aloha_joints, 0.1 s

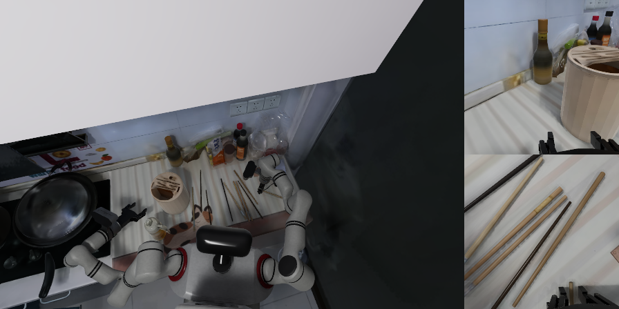R joints 75 94 -117 -39 -113 -89 136, 436 -167 12, 1 1 -100, 96 -30 1, 22. L joints 20 -102 23 98 90 105 -119, 240 424 126, 76 -31 -57, -37 -93 0, 58. Camera -86 -19 1251, 51 2 -86, 8 -100 2
[0.345, -1.777, 0.405, 1.710, 1.569, 1.841, -2.070, 0.93, 1.305, 1.637, -2.046, -0.672, -1.964, -1.550, 2.372, 0.35]

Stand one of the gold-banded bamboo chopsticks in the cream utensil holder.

[0.345, -1.777, 0.405, 1.710, 1.569, 1.841, -2.070, 0.75, 1.300, 1.641, -2.049, -0.684, -1.973, -1.544, 2.383, 0.17]
